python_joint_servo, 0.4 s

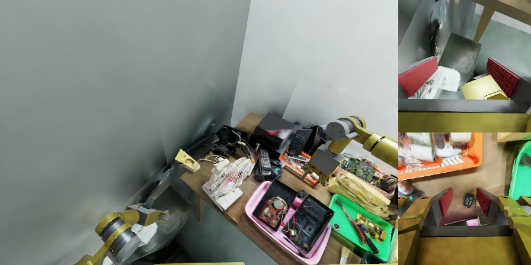R joints -57 59 -135 71 49 -83 -101, 486 -512 62, -7 5 -100, -83 -55 3, 46. L joints -70 -97 138 -109 30 73 -23, 383 177 28, 45 -17 -88, -34 -94 1, 83. Torso joints 268. Base. Camera 62 0 857, 68 -1 -73, -2 -100 0
right.servo_j([-0.994, 1.024, -2.351, 1.231, 0.856, -1.455, -1.756])
right.gripper.move(0.046)
left.servo_j([-1.222, -1.694, 2.411, -1.906, 0.523, 1.281, -0.396])
left.gripper.move(0.083)
torso.move(0.268)
base.move(0.000, 0.000, 0.000)

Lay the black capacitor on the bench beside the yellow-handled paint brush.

right.servo_j([-1.048, 1.049, -2.289, 1.310, 0.759, -1.509, -1.269])
right.gripper.move(0.049)
base.move(0.000, 0.000, -0.001)
